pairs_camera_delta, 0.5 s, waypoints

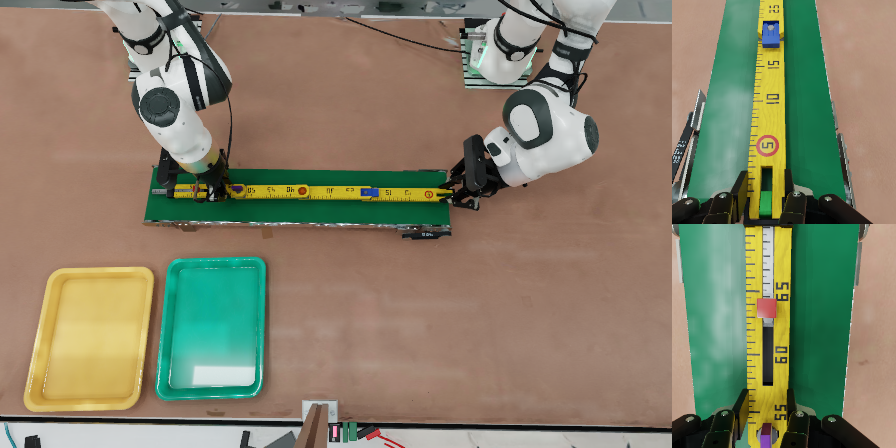R -276 -88 1011, 5 32 95, 2 -95 32, 34. L 275 -77 1014, -56 25 79, 2 -95 31, 34. Camera 1036, 1 -32 -95

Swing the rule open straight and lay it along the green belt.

R: position x=+1 y=+0 z=-1 rotation rx=+0.2 ry=-0.2 rz=+0.0 grip=-34 | L: position x=+2 y=+1 z=+1 rotation rx=-0.1 ry=+0.1 rz=-0.4 grip=-33
